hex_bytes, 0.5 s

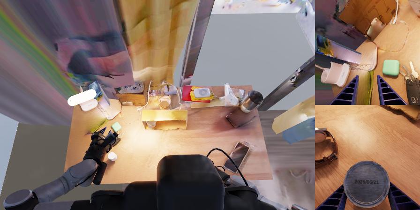R 188 1199 147, -57 62 54, 69 0 73, 56. L -287 1062 300, 14 53 84, 64 60 -48, 30. Camera 1239, -1 92 39, 100 2 0

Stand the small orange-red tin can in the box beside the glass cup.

9127F97197EC8047F6DA5800800800800800800B4B
